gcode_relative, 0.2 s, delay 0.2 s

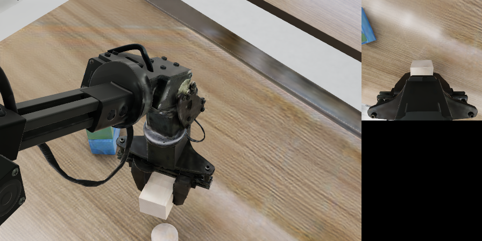R 271 56 66, -2 1 -100, 38 -92 -1, 30. Camera 42 -189 596, 45 43 -78, 69 -72 0

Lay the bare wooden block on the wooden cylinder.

G91 G1 X-7.4 Y-5.9 Z1.5 A0.1 B-0.1 C4.1 S17.3
